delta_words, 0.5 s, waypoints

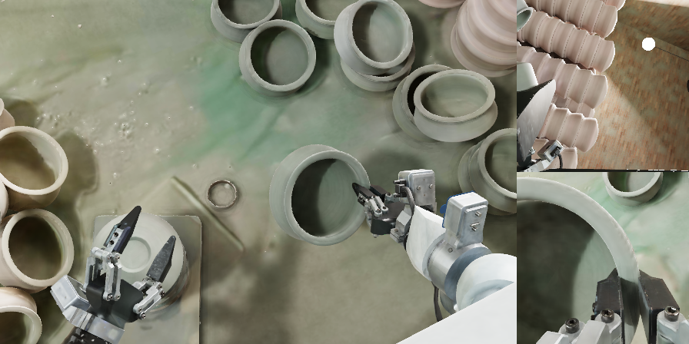R 153 925 281, -41 65 64, 91 31 26, 12. L -125 770 186, 42 3 91, -33 -93 18, 91. Camera 1202, 0 95 31, 100 0 0

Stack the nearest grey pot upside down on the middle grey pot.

R left 98 up 79 away 33 tipaway 15 ccw 15 tipleft 7 close 11 L right 0 close 1
